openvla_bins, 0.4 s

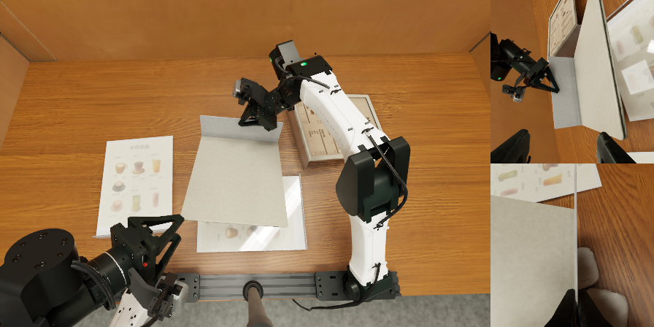R -6 -110 713, -72 34 60, 5 -84 54, 2. L -116 110 440, 61 -34 72, -22 79 57, 45. Camera 793, 0 -34 -94

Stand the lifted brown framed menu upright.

126 129 115 124 119 130 0 128 128 128 128 128 128 123
